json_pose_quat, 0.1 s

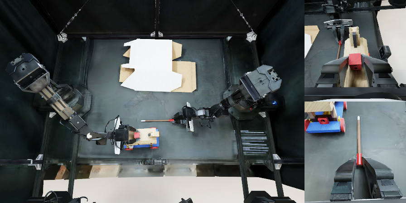R -103 -80 14, -5 88 -46, 100 6 -1, 10. L -203 92 157, 7 -85 -53, -100 -3 -8, 22. Camera -315 26 1022, 30 0 -95, 0 -100 0
{"right": {"position": [-0.103, -0.080, 0.014], "rotation": [0.379, -0.589, -0.621, -0.353], "gripper": 0.010}, "left": {"position": [-0.203, 0.092, 0.157], "rotation": [0.312, 0.615, -0.621, 0.372], "gripper": 0.022}}

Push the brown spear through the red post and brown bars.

{"right": {"position": [-0.099, -0.082, 0.017], "rotation": [0.373, -0.597, -0.617, -0.352], "gripper": 0.000}, "left": {"position": [-0.205, 0.095, 0.141], "rotation": [0.302, 0.615, -0.630, 0.365], "gripper": 0.000}}
